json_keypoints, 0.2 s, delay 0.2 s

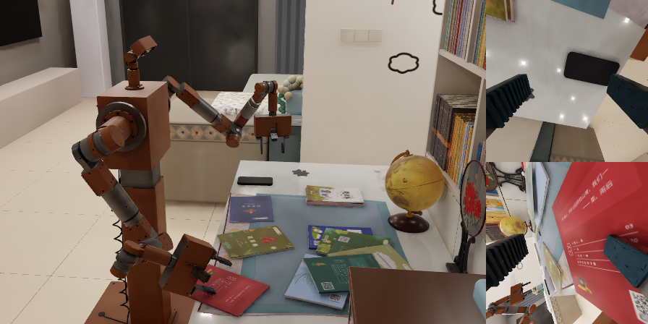R 366 -457 52, 72 44 -53, -45 -29 -85, 87. L 468 411 153, 1 0 -100, -97 -26 -1, 88. Base. Head 0 52. Camera 581 -1725 877, -11 93 -34, 99 11 0
{"right": {"points": [279.4, -509.7, 116.2, 390.0, -441.5, 97.4, 342.0, -472.4, 7.0]}, "left": {"points": [467.8, 411.5, 273.0, 416.4, 397.4, 152.7, 520.5, 425.4, 153.3]}, "base": [0.0, 0.0, 0.000], "head": [0.000, 0.908]}

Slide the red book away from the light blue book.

{"right": {"points": [266.9, -508.2, 127.3, 377.8, -440.3, 107.2, 327.3, -470.1, 16.8]}, "left": {"points": [467.7, 411.7, 272.9, 416.5, 397.3, 152.6, 520.3, 425.5, 153.2]}, "base": [0.0, 0.0, -0.001], "head": [0.000, 0.905]}
